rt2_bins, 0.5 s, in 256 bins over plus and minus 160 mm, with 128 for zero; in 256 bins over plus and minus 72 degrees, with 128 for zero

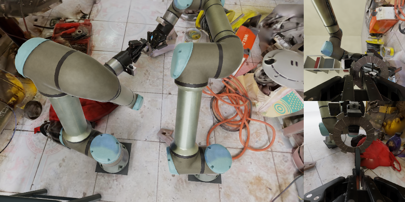R 530 97 270, -65 50 -58, 60 80 1, 11. L 482 120 374, 80 -60 0, 0 0 -100, 17. Camera -162 43 1042, 45 2 -89, 8 -100 2

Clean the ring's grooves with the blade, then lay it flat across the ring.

0 128 128 122 128 128 128 255 128 128 128 128 128 128 254
